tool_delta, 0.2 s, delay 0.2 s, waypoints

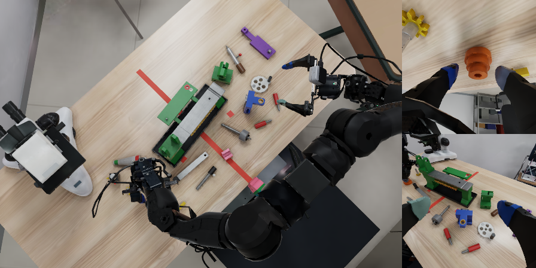R 235 1185 428, -96 24 13, 14 0 99, 100. L -147 1368 116, 6 94 -33, 98 0 18, 54. Camera 1402, 0 97 23, 100 0 0

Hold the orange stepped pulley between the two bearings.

R500500500500500500500 L500500512500499501499
